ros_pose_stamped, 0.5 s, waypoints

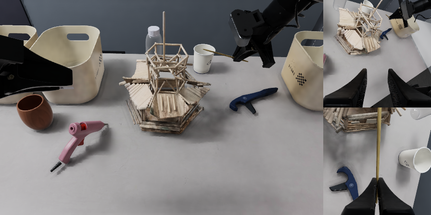R 488 -202 154, 27 31 -91, 93 18 33, 2. L 207 141 289, 53 -64 -56, -37 -76 53, 30. Camera -18 -2 463, 71 0 -71, 2 -100 1
right_pose: {position: {x: 0.4881, y: -0.2022, z: 0.1540}, orientation: {x: 0.607, y: 0.767, z: 0.208, w: 0.010}}
right_gripper: {position: 0.0023}
left_pose: {position: {x: 0.2071, y: 0.1412, z: 0.2887}, orientation: {x: 0.879, y: -0.085, z: 0.331, w: 0.334}}
left_gripper: {position: 0.0300}

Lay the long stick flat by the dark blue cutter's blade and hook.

right_pose: {position: {x: 0.5070, y: -0.1925, z: 0.1227}, orientation: {x: 0.583, y: 0.789, z: 0.187, w: 0.053}}
right_gripper: {position: 0.0000}
left_gripper: {position: 0.0306}
